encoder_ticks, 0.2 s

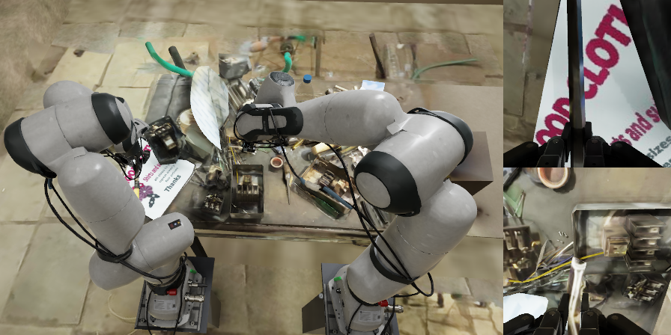R joints 32 7 7 -129 24 144 108, 427 88 187, -2 31 -95, -100 -2 2, 17. L joints 34 18 -7 -138 20 151 -3, 417 532 33, -10 8 -99, 21 -97 -10, 17. Camera -197 24 1115, 50 3 -86, 5 -100 -1
2407,2131,2130,582,2324,3687,3282,17,2438,2254,1970,475,2270,3769,2016,17

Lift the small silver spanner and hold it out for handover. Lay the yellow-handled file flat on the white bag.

2406,2137,2135,584,2349,3709,3272,0,2415,2283,1988,503,2303,3762,1979,0
